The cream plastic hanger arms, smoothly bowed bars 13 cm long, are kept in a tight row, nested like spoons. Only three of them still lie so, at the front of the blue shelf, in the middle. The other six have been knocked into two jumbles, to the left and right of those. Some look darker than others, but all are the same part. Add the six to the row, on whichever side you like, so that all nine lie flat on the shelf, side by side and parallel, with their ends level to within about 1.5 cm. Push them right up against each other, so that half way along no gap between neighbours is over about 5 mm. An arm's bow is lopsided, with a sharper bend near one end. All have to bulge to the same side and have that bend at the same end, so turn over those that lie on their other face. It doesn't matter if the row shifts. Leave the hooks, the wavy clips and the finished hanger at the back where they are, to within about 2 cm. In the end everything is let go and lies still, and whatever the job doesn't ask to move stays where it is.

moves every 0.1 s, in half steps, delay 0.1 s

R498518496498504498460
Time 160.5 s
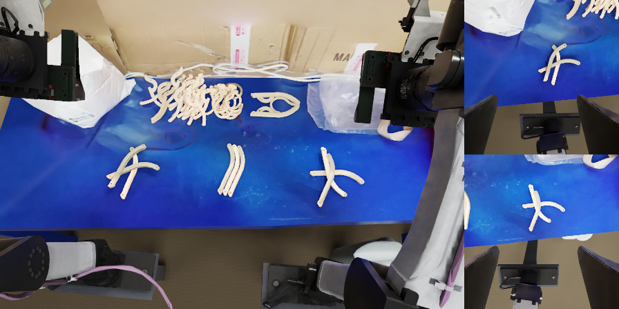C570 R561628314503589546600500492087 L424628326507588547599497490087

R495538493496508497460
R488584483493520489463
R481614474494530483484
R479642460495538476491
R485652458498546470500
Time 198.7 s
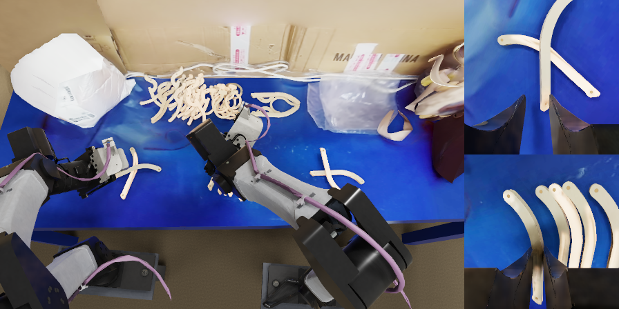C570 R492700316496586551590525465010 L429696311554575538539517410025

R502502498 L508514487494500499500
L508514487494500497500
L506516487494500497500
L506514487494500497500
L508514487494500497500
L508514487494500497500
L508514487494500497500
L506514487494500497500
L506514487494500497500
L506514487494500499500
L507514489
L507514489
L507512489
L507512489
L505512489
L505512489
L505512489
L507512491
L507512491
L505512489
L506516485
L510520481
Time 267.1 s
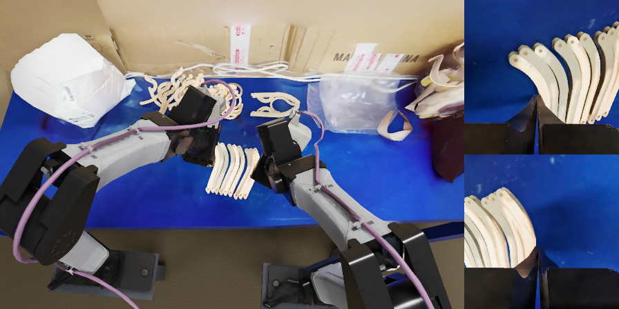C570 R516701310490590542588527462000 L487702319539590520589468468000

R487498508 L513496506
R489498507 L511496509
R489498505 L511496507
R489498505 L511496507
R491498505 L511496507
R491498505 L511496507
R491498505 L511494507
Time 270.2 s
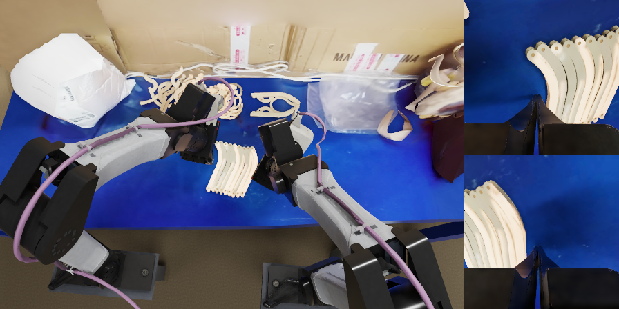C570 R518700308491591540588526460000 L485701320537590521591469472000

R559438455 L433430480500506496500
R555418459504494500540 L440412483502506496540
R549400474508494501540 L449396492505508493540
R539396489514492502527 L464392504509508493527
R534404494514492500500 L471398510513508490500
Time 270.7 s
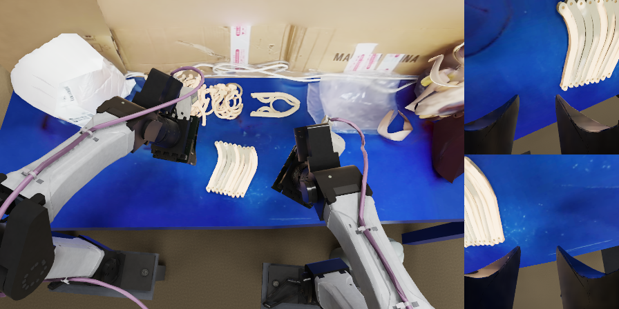C570 R530685298492593537587524457039 L472686316535592518592470474040

R524430495510492501500 L479424507511508493500
R518448500510492499500 L484442504507506493500
R512470501508492499500 L492464503505506495500
R510484501506494499500 L494476501505504495500
R508492499504496500500 L496484498503504496500
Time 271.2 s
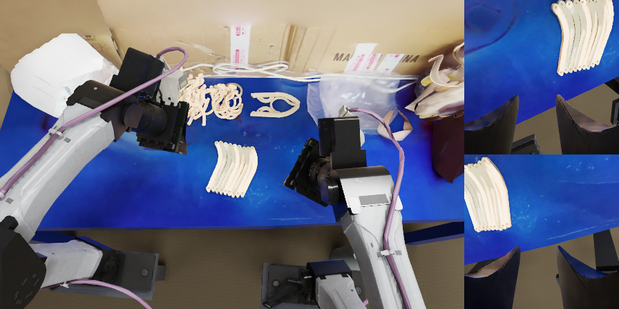C570 R533673297491591540588527460039 L469675318537590521591469471040

R508494499 L496486497
R508494499 L496486497
R508494501 L496486497
R508492501 L496486497
R508494501 L496486498
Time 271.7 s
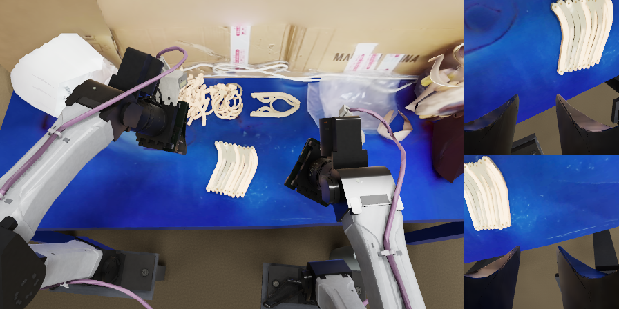C570 R533673297490591540588527461039 L468675318538590520590469470040

R508494501 L498490498
R508494501 L500496500
R508494499
R508494501
R508494501
R506494501
R506496501
R508496501
R508496501
R506496501
R506496501
R506496501
R506496499
R506496501
R506496501
R506496499
R506496499
R506496501
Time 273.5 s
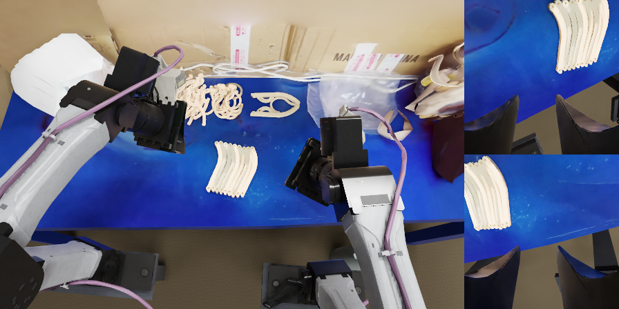C570 R533673297490591540588527461039 L468673318539589521589468469040

R506496501
R506496499
R506496499
R506496499
R506496499
R506496499
R504496500
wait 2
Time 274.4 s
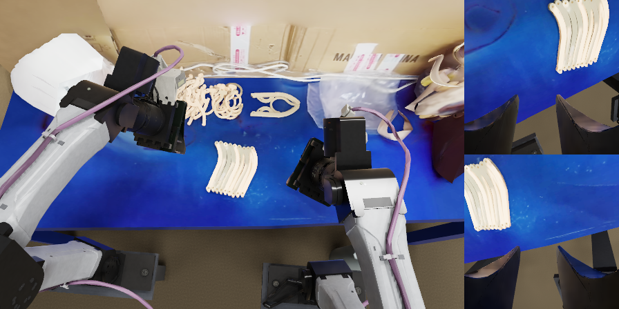C570 R534672297490590541588527462039 L468673318539589521589468469040

done
